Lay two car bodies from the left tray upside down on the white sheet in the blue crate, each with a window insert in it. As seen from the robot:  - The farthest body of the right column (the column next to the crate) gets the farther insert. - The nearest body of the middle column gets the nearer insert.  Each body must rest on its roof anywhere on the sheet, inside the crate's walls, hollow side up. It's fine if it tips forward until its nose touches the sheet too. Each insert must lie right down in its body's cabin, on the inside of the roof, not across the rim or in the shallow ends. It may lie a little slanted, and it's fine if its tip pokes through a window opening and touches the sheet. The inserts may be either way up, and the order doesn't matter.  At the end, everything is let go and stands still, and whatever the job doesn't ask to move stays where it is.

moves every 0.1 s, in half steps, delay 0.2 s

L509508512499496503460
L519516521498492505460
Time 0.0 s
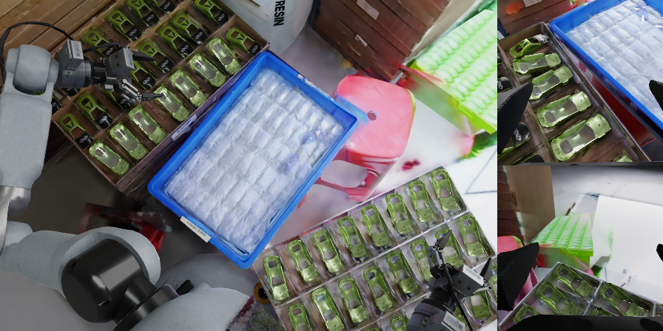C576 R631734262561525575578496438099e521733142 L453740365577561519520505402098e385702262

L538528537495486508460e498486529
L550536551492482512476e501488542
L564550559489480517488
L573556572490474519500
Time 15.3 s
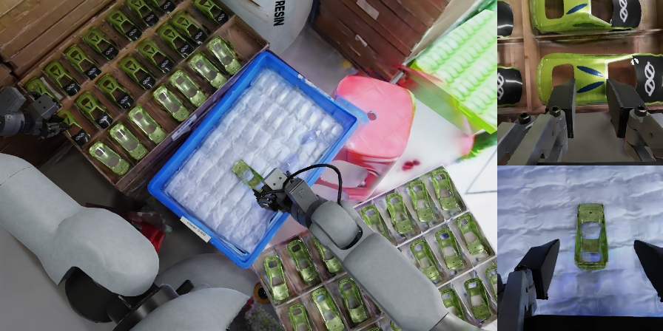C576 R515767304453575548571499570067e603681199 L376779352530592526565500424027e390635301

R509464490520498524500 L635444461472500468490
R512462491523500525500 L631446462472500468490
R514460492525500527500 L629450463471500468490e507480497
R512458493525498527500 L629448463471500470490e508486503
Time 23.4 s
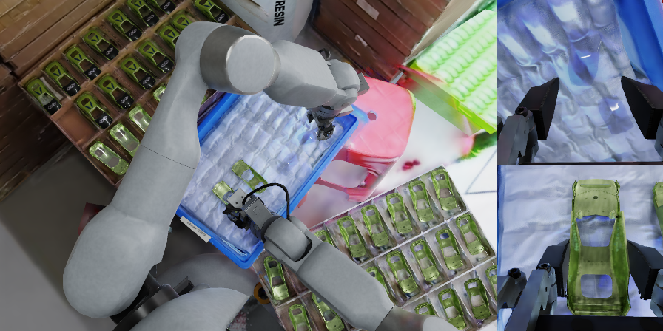C576 R494790295459581542571500571046e589700205 L552776340498600498534499406057e495634323

L498500505
L498500505
L498502505
L497502503
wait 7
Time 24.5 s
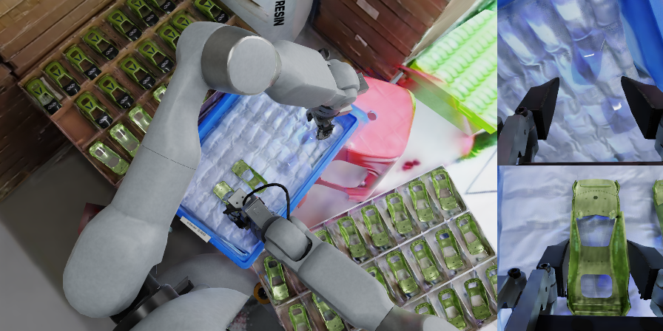C576 R494790295459581542571500571046e589700205 L551776341498600498534499406057e495634323

R500500500500500500516 L501514502500504500500
R500500500500500500516 L501526502500508500500
R506484493500500500512 L501546497500512500500e532524488
R511470489e523462510 L501558497500516500500e539532485
R522442479e540442504 L497554499501512502500
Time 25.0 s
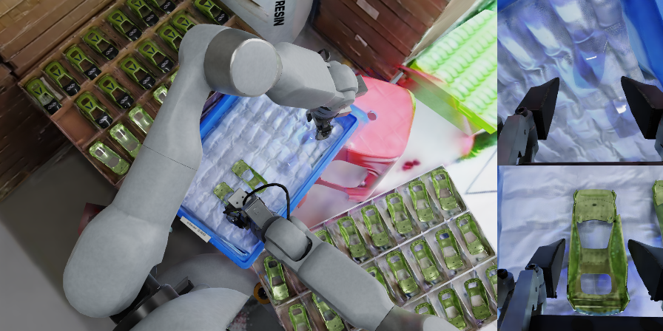C576 R495789295459581542571500571059e591698205 L552781341499600499529499404057e497637322

R531424469 L497546503
R544412447 L503530501
R553406437e566418444 L502518499
R566418427e566404433 L502508499500500500460
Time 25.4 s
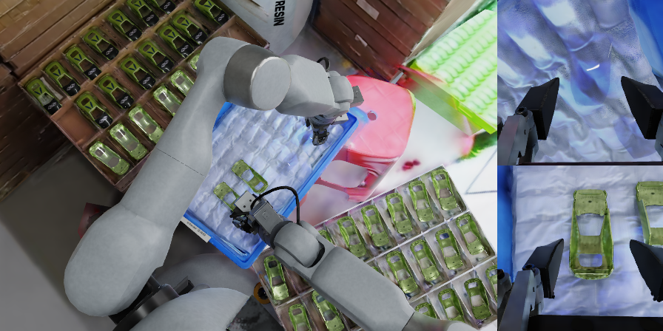C576 R501776288459581542571500570059e600687201 L551790341498600499524500403057e502643321

R574434420 L502504499498500501460e515498490
R567452418 L502502499498500501468e517496489
R558456428 L501500502500500500487
R542464443e523426444 L503500501501500497490
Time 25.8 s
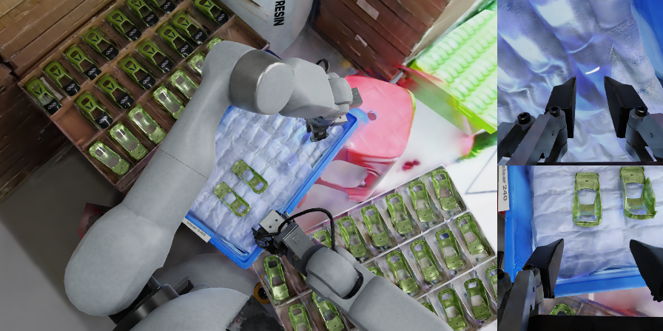C576 R517762274459581542571499570059e611671186 L551792341497600498524499403024e503644320

R536472456e515426462 L502500499500500500490
R524484467 L499498498500500500491
R517492476 L502498499
R503494486e502478499
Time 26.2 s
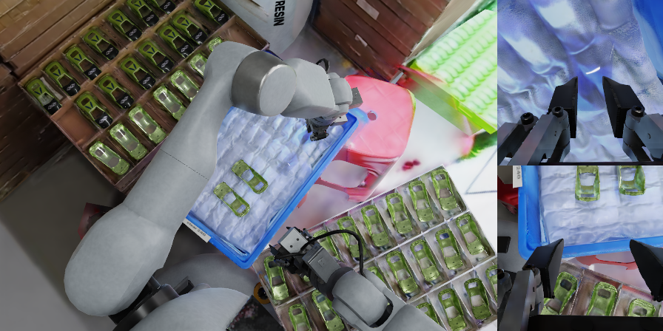C576 R525757265459581543571499570059e615659176 L551791341498600499524500403024e504644319

R500498496e500482506
R497500497
R497500497
hold
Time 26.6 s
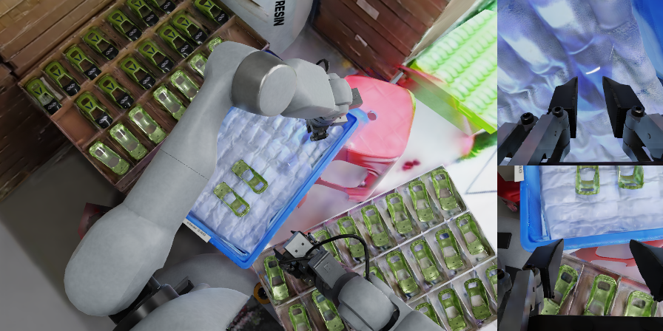C576 R526756264459581542571499570059e615656174 L551792341498600499524500403024e504643319

R497500497
R497500497
R497500497
R497500497
R497500497
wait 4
L500484500
L500468500499504498490
L497440499499510496490
L492422497499514496490
L465428477498530490490
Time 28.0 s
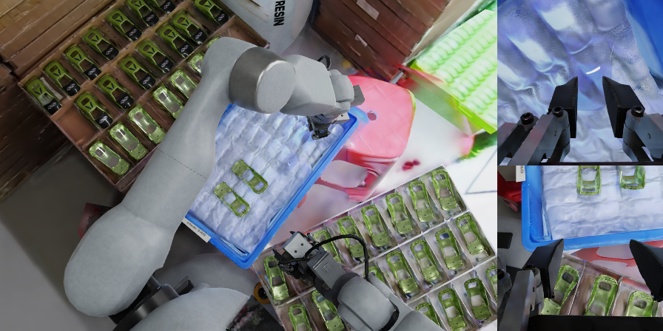C576 R525756264459581542571499571059e615656174 L552785341499600498521499402024e501637320

L436446456497544486490
L402484435493550488490
L401506427494552485490
L398512426493550488490
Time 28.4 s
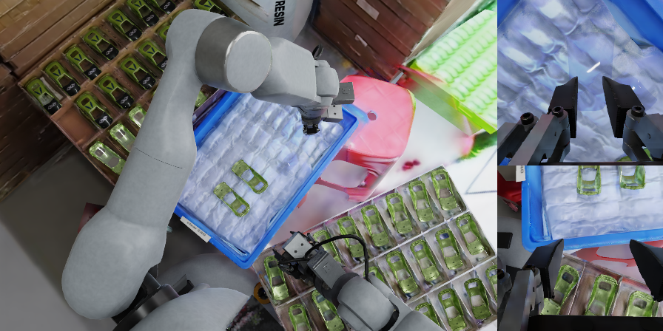C576 R525756264459581542571499571059e615656174 L543773337509600497492498400024e490623322

L401510427493550488490e418488521
L407508433494550485490e414494521
L407510433494548485490
L420506439495542487490
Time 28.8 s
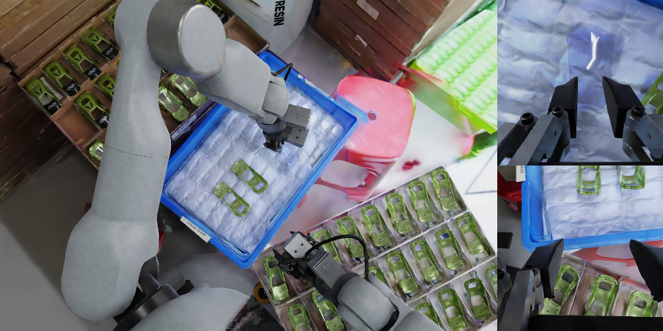C576 R525756264459581542571499571059e615656174 L523775325517598490455499411024e475619325

L428504448496536489490e435504510
L444504462496530491490e433510511
L458504469497522493490
L475500480498514494490
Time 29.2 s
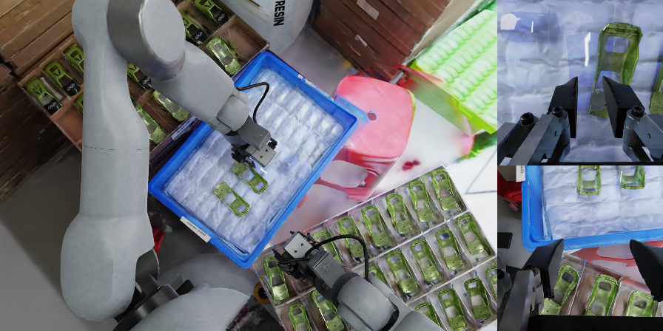C576 R525756264459581542571499571059e615656174 L508776316521596482431501427024e463619327

L483500485499508496490e463510504
L493500492e467510504
L502500493
L505498496
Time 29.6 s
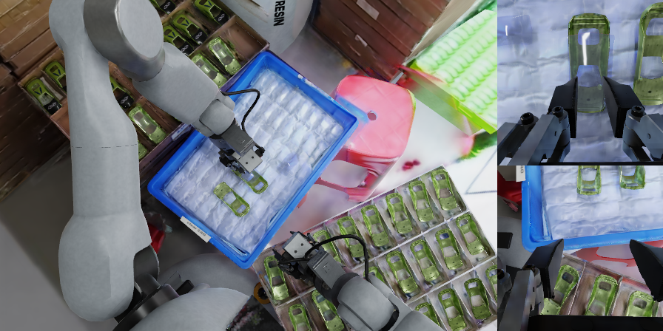C576 R525756264459581542571499571059e615656174 L504777313522595480427503432024e456620328

hold
hold
L505514496498502501490
L509526495497502503490
L510538494
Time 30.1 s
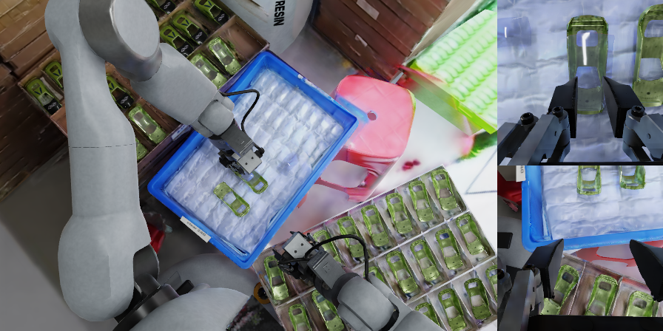C576 R525756264459581542571499571060e615656174 L505777313523595479426503433024e456622328

L513544495497500503490e512546515
L510544492e508548514
L510540494
L506530493
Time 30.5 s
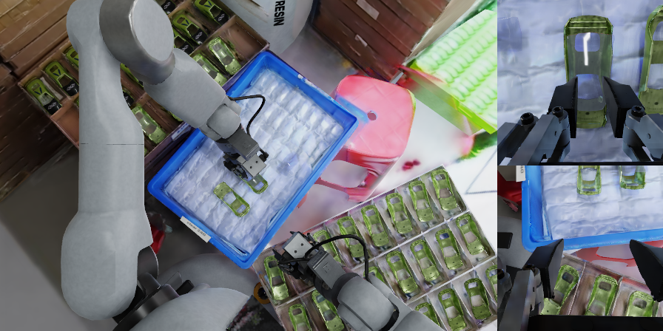C576 R525756264459581542571499571060e615656174 L507785311520595477426499433024e460628330

L504520494
L504510499502500499514
L504504499500500500507
L501502497
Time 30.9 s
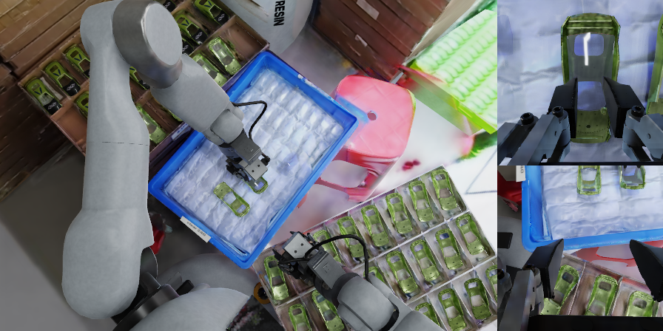C576 R525756264459581542571499571060e615656174 L508790311520595478426500432026e461633332

hold
hold
L500502496
L500502496
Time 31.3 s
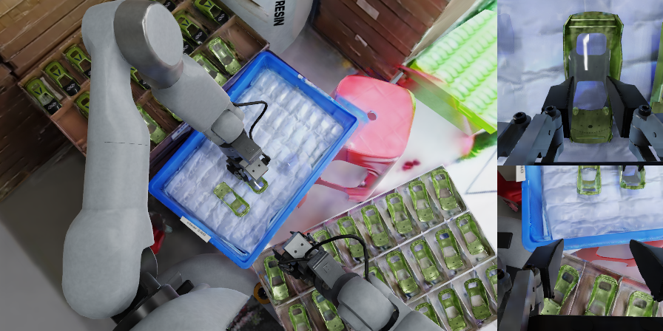C576 R525756264459581542571499571060e615656174 L507790311520595477426499433031e462633332

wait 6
L498482505
L493464509
L490436519501494502527
L485418523501486504527
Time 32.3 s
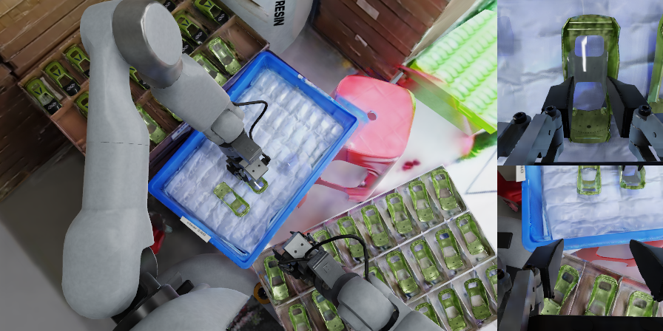C576 R525756264459581542571499571060e615656174 L507786312520595477426499433031e459630331

L509444522500466506519e440470489
L525480514500450511505e461508500
L534498506501444513500
L539500506501446513500
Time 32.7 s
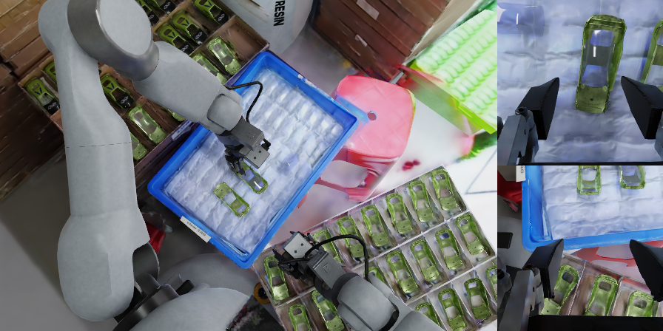C576 R525756264459581542571499571060e615656174 L508776316519597482445496417057e452624329

L534502506499446513500
L536502510500446511500e507528508
L537502513501446513500e514526509
L537502512501444513500
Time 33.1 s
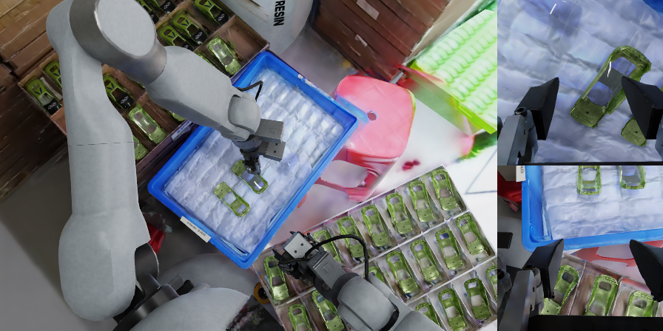C576 R525756264459581542571499571060e615656174 L516776317516598490484493402057e453628330

L538502515501446513500
L535502512501446513500
L537502518502446512500e561502498
L538502515501446513500e564500494
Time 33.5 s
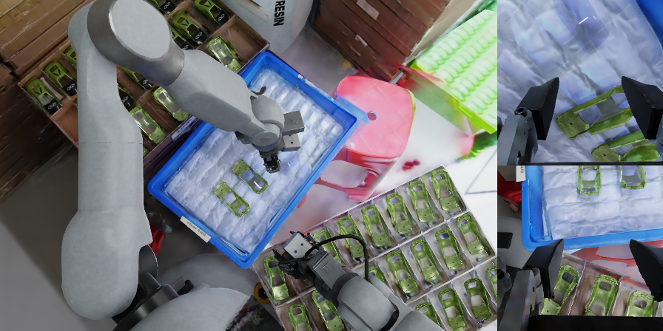C576 R525756264459581542571499571060e615656174 L523776319509599495528493404057e460632331

L533502519502452512500
L531502518502456510500
L522502513500466506500
L518500512502474506500
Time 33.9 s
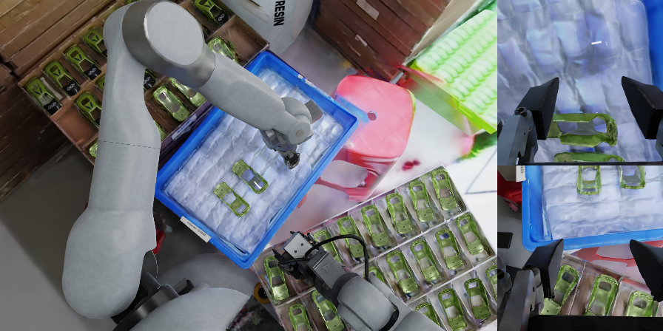C576 R525756264459581542571499571060e615656174 L530777321501600497561497421057e470633331

L510502509501482504500e496526506
L513500506501488502500e485532510
L503502503499494503500
hold
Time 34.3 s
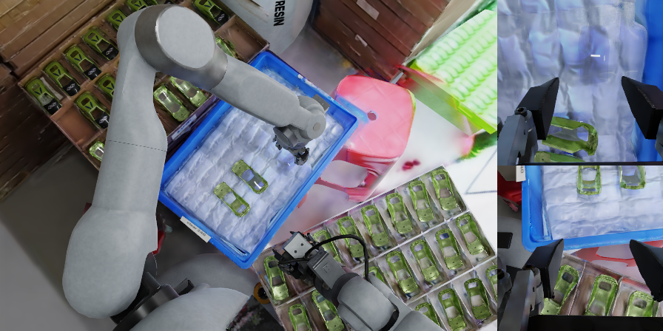C576 R525756264459581542571499571060e615656174 L533777322499600498572499431057e472636331

hold
hold
hold
hold
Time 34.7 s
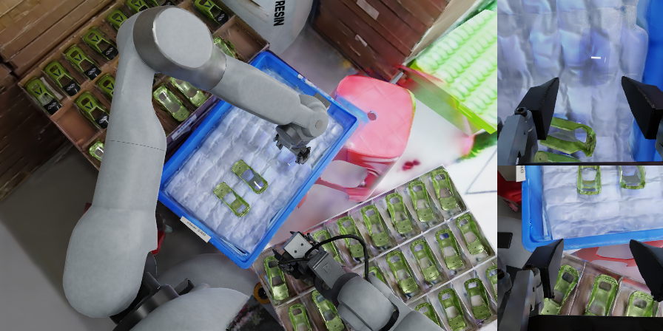C576 R525756264459581542571499571060e615656174 L534777322498600498572499431057e472639332

hold
L504512499
L507526495
L510544494e500550506
L511554496e497566508
L505552496
L503544501
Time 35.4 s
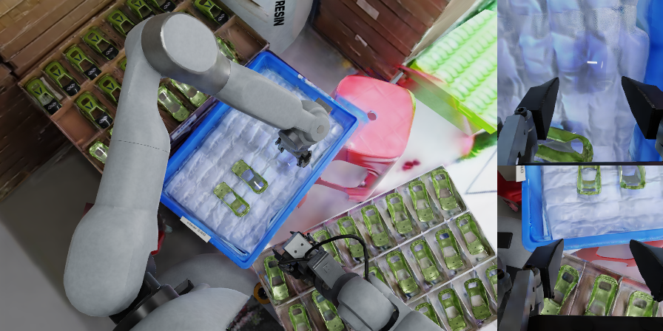C576 R525756264459581542571499571060e615656174 L535785321498600497572499431057e473645332

L503530503e493536503
L501518502e484534504
L500508500499498498460
L503502501501498497460
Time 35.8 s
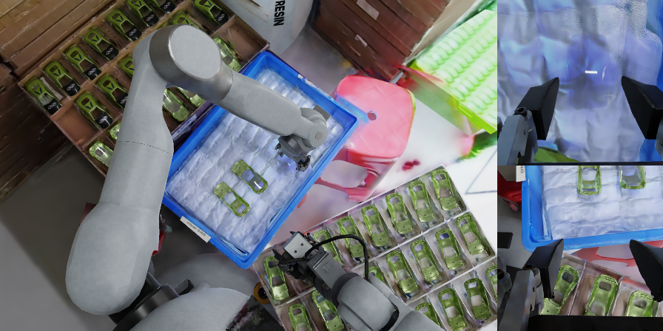C576 R525756264459581542571499571060e615656174 L535792321498600497572500431057e473653332

L501500504502498499467
L500500500500500500486
L502500499500500500491e488514502
L502500499500500500491e488514502
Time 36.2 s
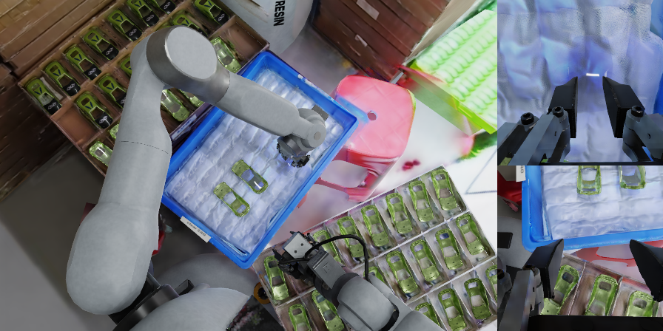C576 R525756264459581542571499571060e615656174 L535792321499600498573500432024e472655333

L500502500500500500491
hold
hold
L499482503499504498490
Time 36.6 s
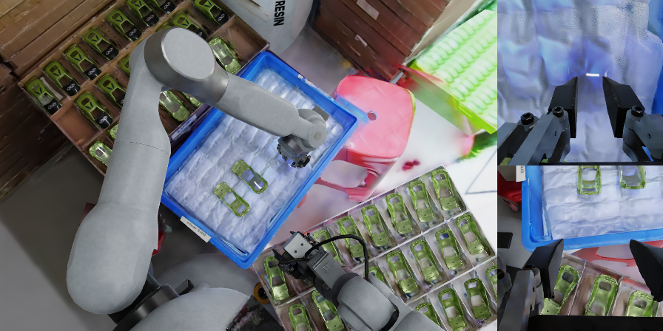C576 R525756264459581542571499571060e615656174 L536792321499600498573500431024e470655333

L499464503499508498490
L500432500500516496490
L499408496502522493490e445458506
L479424485501538491490e424464504
L462450470501552487490
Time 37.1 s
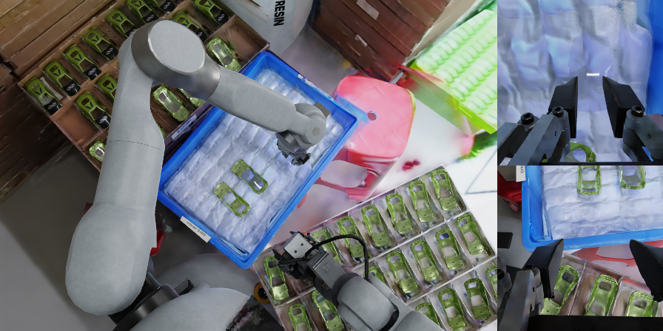C576 R525756264459581542571499571060e615656174 L534780322500600498565498424024e463651334

L444480455499556487490
L438498451498556488490
L438504451498556490490e439476492
L437504454500554489490e444470489
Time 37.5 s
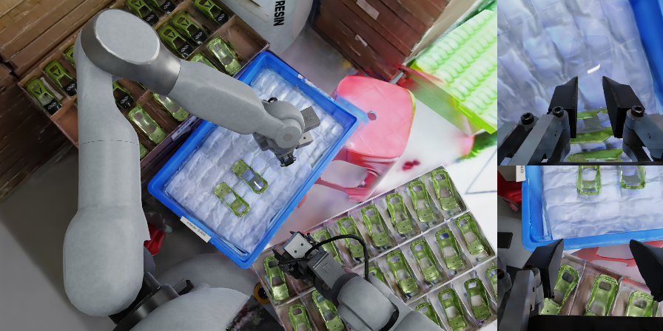C576 R525756264459581542571499571060e615656174 L525774317510599498530495405024e447646333

L438502457499554487490
L436504456498554488490
L438502457498554488490
L440502457499554487490e457472482
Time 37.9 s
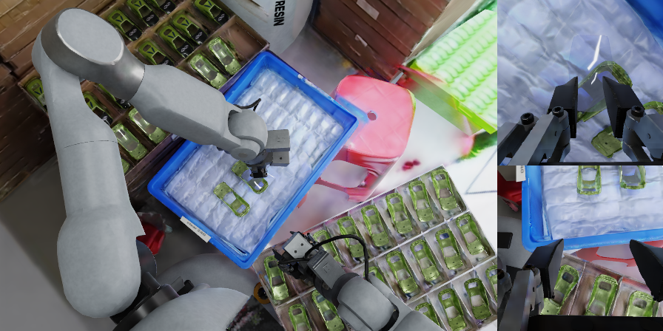C576 R525756264459581542571499571060e615656174 L513776310517598493488495401024e434643331

L441504459500554489490e463470482
L439502459500554489490
L445502463498546490490
L451502468499540492490
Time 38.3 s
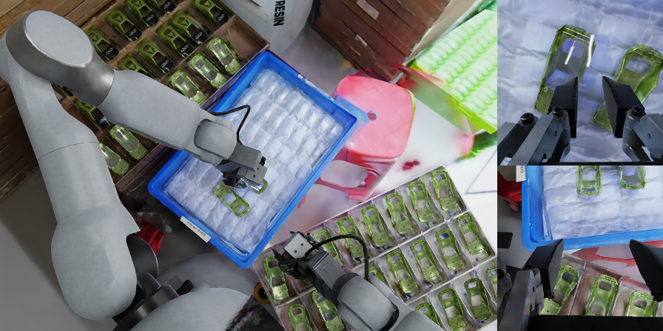C576 R525756264459581542571499571060e615656174 L501777303522597486449499414024e424639327

L465500477499532492490
L472500479498524494490
L482500486500516496490
L487500488499512498490
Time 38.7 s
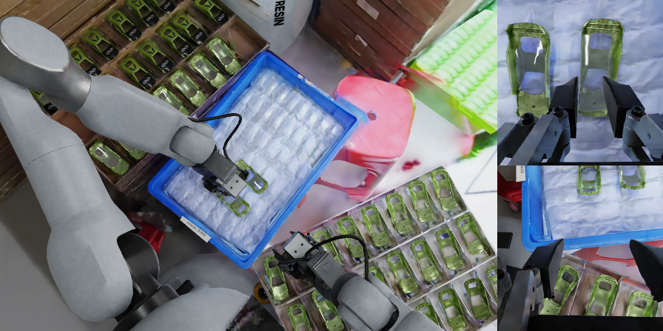C576 R525756264459581542571499571060e615656174 L493777298523595480429502429024e417638324

L493500492
Le487508494
Le484510493
hold
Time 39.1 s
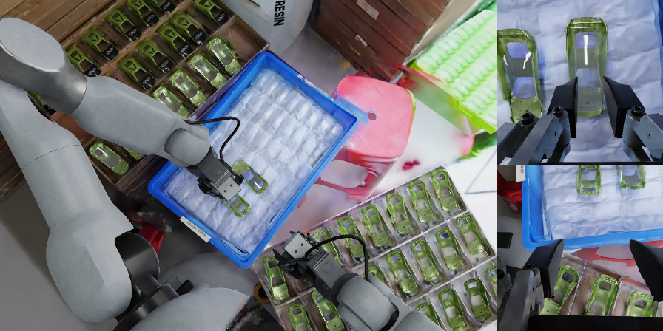C576 R525756264459581542571499571060e615656174 L491777297522595479426502433024e416638323

hold
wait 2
L504512499499498503490
L507526497497498503490
L509538496498500505490
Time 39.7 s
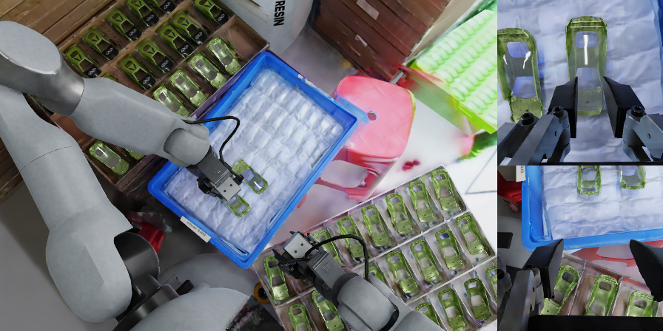C576 R525756264459581542571499571060e615656174 L492779296522595478426501433024e418639324

L509544496498500505490
L509544495
L508542493e532528516
L505528492e518524508
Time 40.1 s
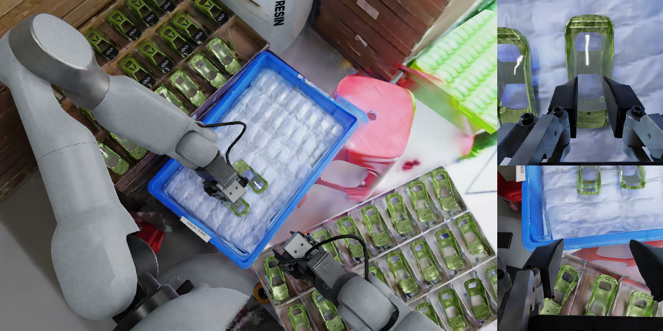C576 R525756264459581542571499571060e615656174 L494786296519595477426499433024e426642328

L505518496
L502508499500500500514
L502502499500500500507
hold
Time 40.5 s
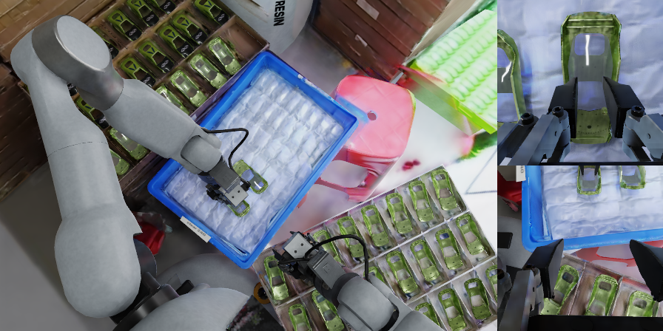C576 R525756264459581542571499571060e615656174 L494791295519596477426499433026e430645330

hold
hold
hold
L497486503
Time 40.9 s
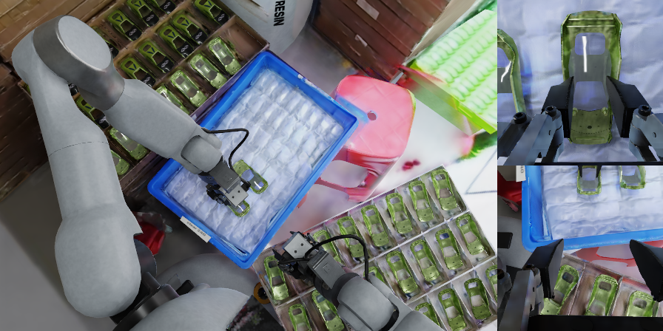C576 R525756264459581542571499571060e615656174 L494791295519595477426499433030e429645329

L494474507
L491450514
L488434518
L503432529e418492461
L514438537e438500468
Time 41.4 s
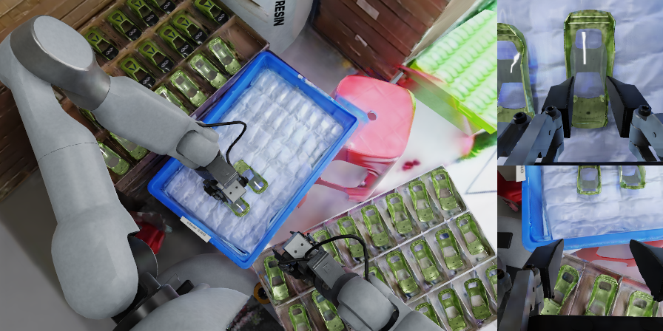C576 R525756264459581542571499571060e615656174 L492782297519596477426498432030e422642326

L527452541
L529468540
L517482528
L512488521
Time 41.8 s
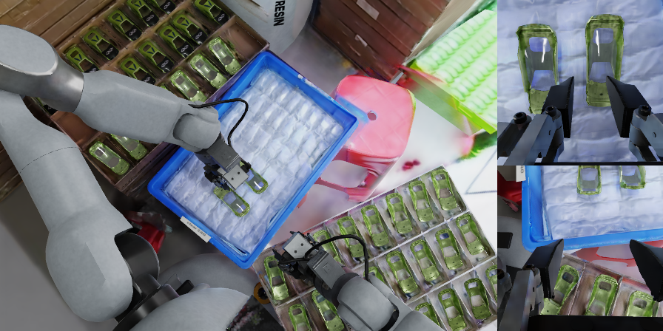C576 R525756264459581542571499571060e615656174 L496772304519595477426498433030e413641322

L505494509
L504498505
hold
hold
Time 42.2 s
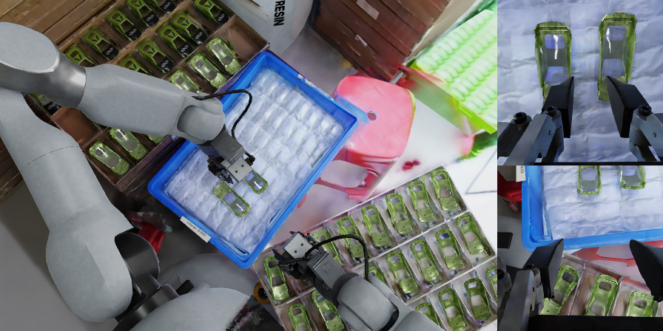C576 R525756264459581542571499571060e615656174 L497771306519595477426498432030e414639322

hold
hold
hold
hold
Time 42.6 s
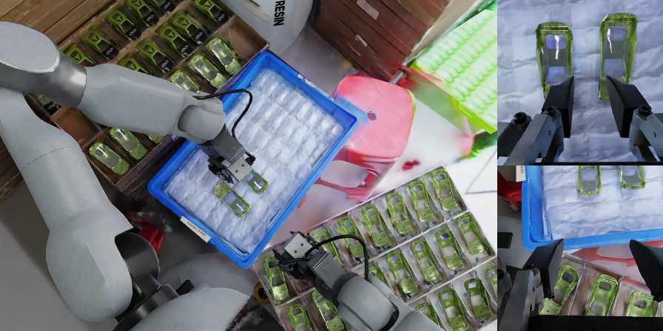C576 R525756264459581542571499571060e615656174 L497771306519595477426499433030e415639323

hold
hold
hold
hold
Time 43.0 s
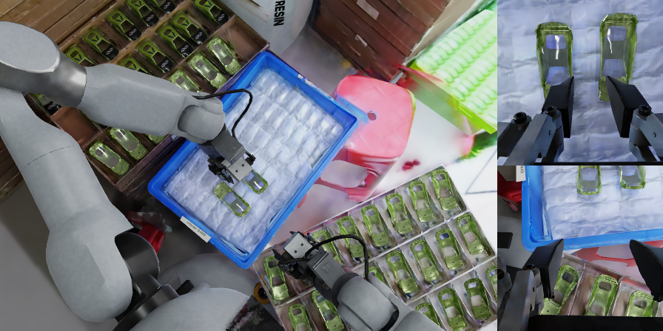C576 R525756264459581542571499571060e615656174 L497771306519595477426499433030e415639323

hold
hold
hold
hold
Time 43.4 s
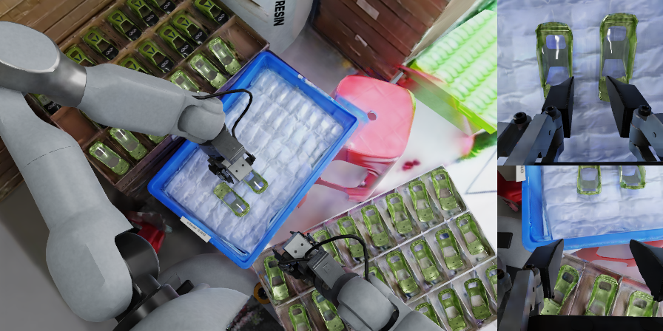C576 R525756264459581542571499571060e615656174 L497771306519595477426499433030e415639323

done
